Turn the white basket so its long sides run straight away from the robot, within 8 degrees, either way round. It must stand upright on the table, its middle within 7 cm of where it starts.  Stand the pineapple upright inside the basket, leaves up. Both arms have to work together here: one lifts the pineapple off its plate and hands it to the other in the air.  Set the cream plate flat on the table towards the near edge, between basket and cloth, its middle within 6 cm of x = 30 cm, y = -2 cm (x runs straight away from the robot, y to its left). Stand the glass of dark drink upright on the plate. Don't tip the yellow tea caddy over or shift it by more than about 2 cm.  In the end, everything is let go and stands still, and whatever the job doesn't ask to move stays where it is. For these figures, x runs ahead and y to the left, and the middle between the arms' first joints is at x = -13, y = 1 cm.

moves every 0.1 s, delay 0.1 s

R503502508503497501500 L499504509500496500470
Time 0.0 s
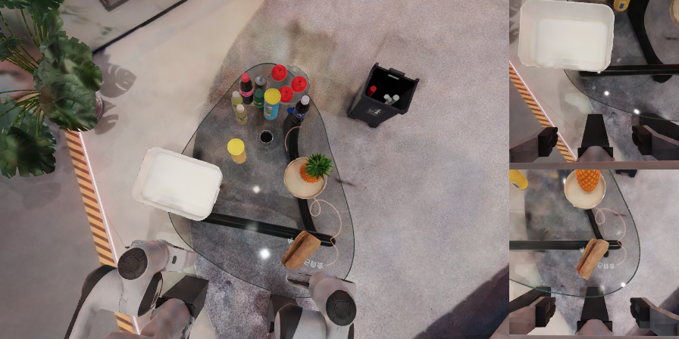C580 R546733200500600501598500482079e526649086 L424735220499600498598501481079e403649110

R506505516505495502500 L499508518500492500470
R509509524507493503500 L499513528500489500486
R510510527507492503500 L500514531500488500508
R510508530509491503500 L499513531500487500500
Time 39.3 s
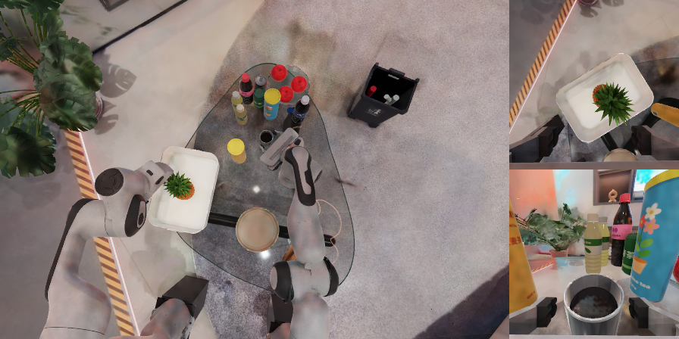C580 R507793336430532564567500574076e536725200 L409731269500600500565500576078e409643155

R495502506
R497502503
hold
hold
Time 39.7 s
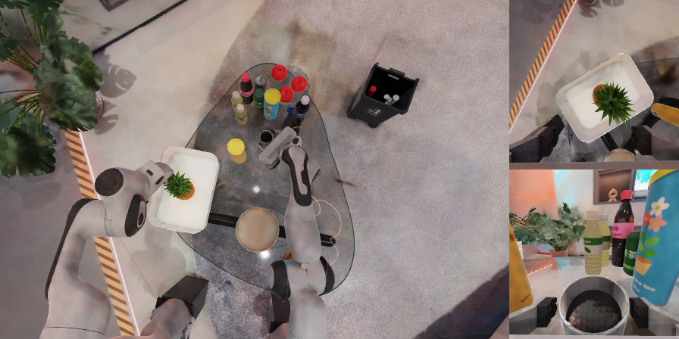C580 R506794337430532564567500574076e534728200 L409731269500600500565500576078e409643155

hold
hold
hold
hold
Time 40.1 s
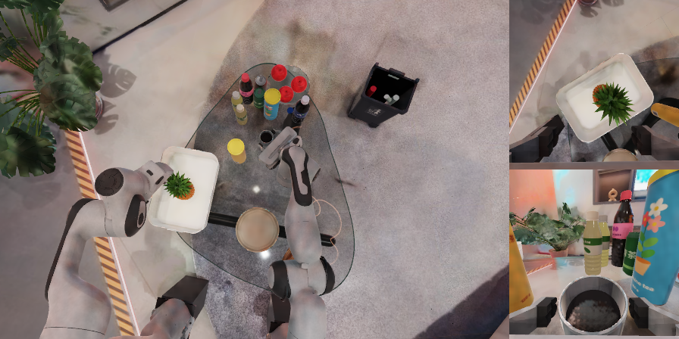C580 R506793337430532564567500574076e534727200 L409731269500600500565500576078e409643155

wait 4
R500500500500500500495
R500500500500500500495
R500500500500500500494
R500500500500500500494
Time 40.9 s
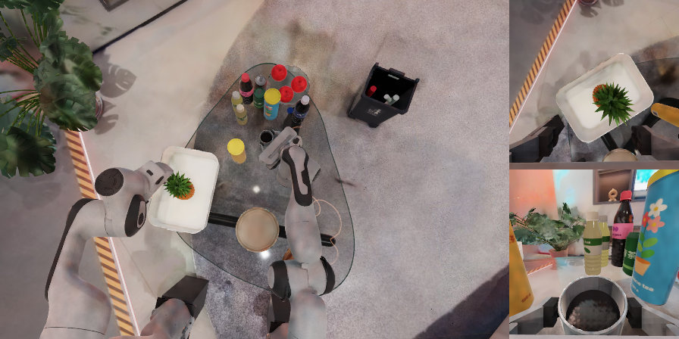C580 R506793337430532564567500574068e534727200 L409731269500600500565500576078e409643155

R500500500500500500494
R500500500500500500494
R499500500500500500494
R500500500500500500495
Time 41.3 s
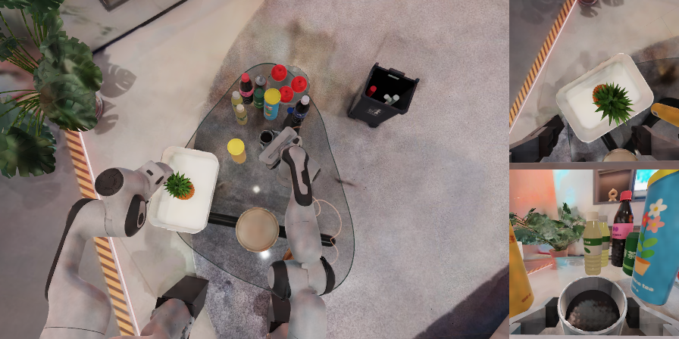C580 R506793337430532564567500574061e534727200 L409731269500600500565500576078e409643155

R500500500500500500495
R500500500500500500507
hold
hold
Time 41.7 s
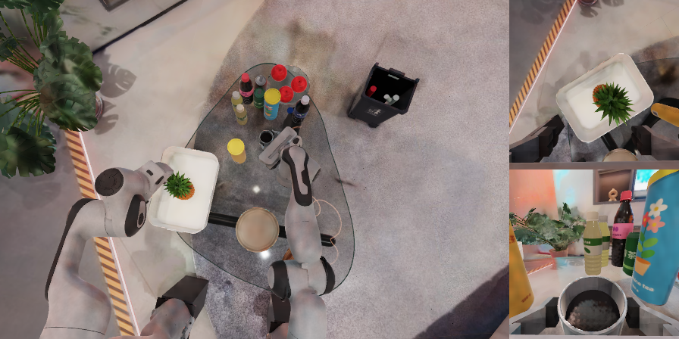C580 R506793337430532564567500574061e535726200 L409731269500600500565500576078e409643155

hold
R505498496
R510495491
R513491483501499501500
R511488479501498501500
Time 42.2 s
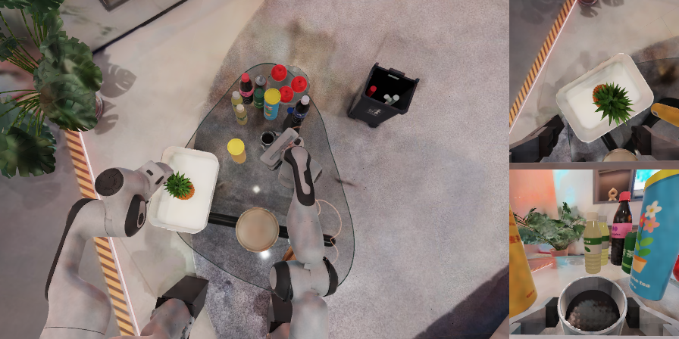C580 R509792334430532563567500574061e538720200 L409731269500600500565500576078e409643155

R504488473501496501500
R499488470500494500500
R496488466500492500500
R496487465500492500500
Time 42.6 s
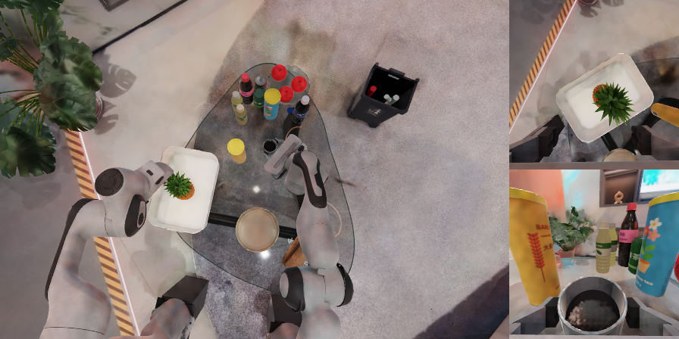C580 R510788322425532557561501579061e544705197 L409731269500600500565500576078e409643155

R495487465501492501500
R495488465501492500500
R495489465501492500500
R495490465500491500500
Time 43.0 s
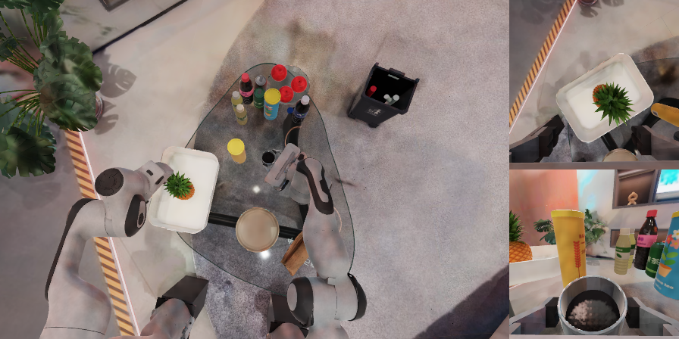C580 R508784308418532548551500586061e547693192 L409731269500600500565500576078e409643155

R494493465500491500500
R495495465500491500500
R495497465501491501500
R495497464501490501500
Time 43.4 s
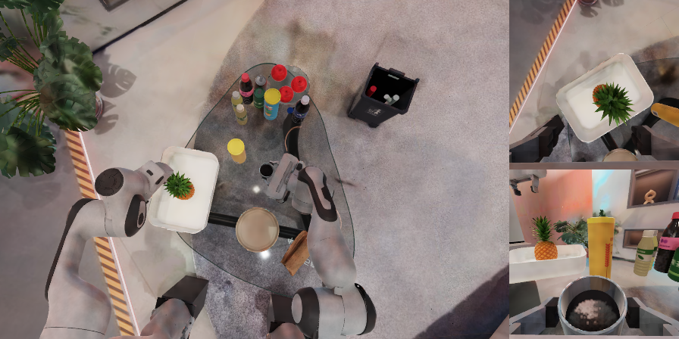C580 R505782293413531537539501592061e549685188 L409731269500600500565500576078e409643155

R496498465501490500500
R495498465500490500500
R494498465500490500500
R495498465500490500500
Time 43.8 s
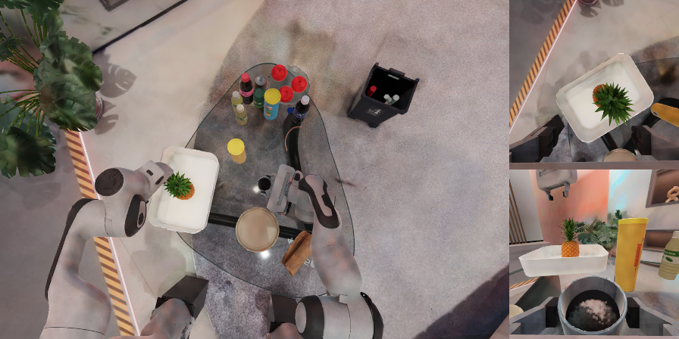C580 R503782278408531524526501597061e550679184 L409731269500600500565500576078e409643155

R496498465501491500500
R495497465501491500500
R495498465500490500500
R495499465500490500500
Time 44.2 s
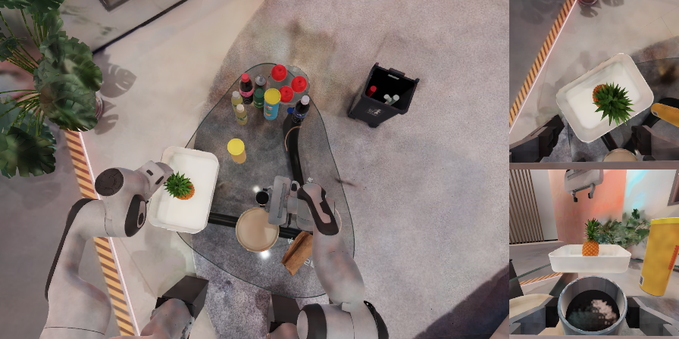C580 R501782262406531510510501599061e551674180 L409731269500600500565500576078e409643155

R496498466501490500500
R496498465501491500500
R496499465500491500500
R496501466500492501500
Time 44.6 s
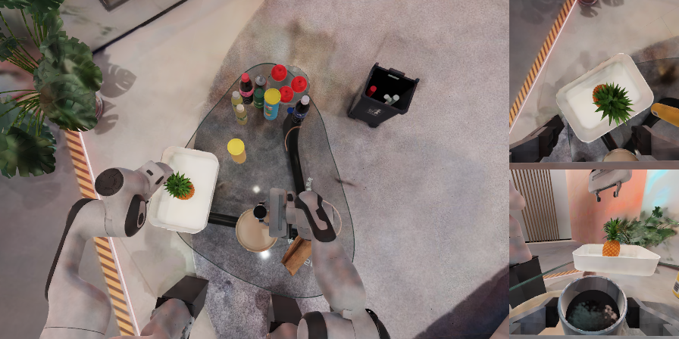C580 R499782249405531499499501600061e550671178 L409731269500600500565500576078e409643155

R496506470501494501500
R497509477501496500500
R498507486
R498507491
